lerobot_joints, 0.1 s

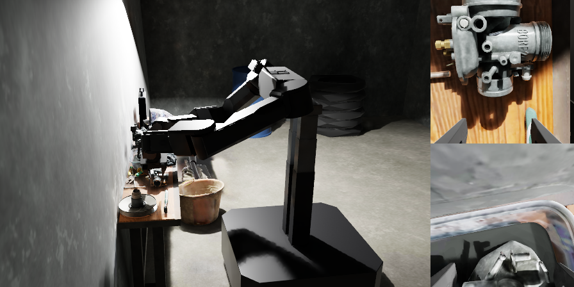R joints -39 30 43 -80 -41 -43 64, 680 -284 38, 52 -12 -84, -23 -97 0, 70. L joints 74 -19 -88 59 67 -55 -57, 616 52 72, -8 -29 -95, -99 10 5, 47. Torso joints 200. Base. Camera 622 1688 796, -14 -93 -34, -99 15 0
{"right_j1.pos": -39.4, "right_j2.pos": 29.9, "right_j3.pos": 43.1, "right_j4.pos": -80.4, "right_j5.pos": -41.3, "right_j6.pos": -43.4, "right_j7.pos": 64.3, "right_grip.pos": 70, "left_j1.pos": 73.6, "left_j2.pos": -19.3, "left_j3.pos": -88.3, "left_j4.pos": 58.6, "left_j5.pos": 67.4, "left_j6.pos": -55.0, "left_j7.pos": -57.2, "left_grip.pos": 47, "t1.pos": 200.0, "forward.pos": 0.0, "left.pos": 0.0, "turn_left.pos": 0.0}

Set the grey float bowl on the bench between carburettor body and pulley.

{"right_j1.pos": -39.4, "right_j2.pos": 29.9, "right_j3.pos": 43.1, "right_j4.pos": -80.4, "right_j5.pos": -41.3, "right_j6.pos": -43.4, "right_j7.pos": 64.3, "right_grip.pos": 68, "left_j1.pos": 73.6, "left_j2.pos": -19.3, "left_j3.pos": -88.3, "left_j4.pos": 58.6, "left_j5.pos": 67.5, "left_j6.pos": -55.0, "left_j7.pos": -57.2, "left_grip.pos": 47, "t1.pos": 200.0, "forward.pos": 0.0, "left.pos": 0.0, "turn_left.pos": 0.0}
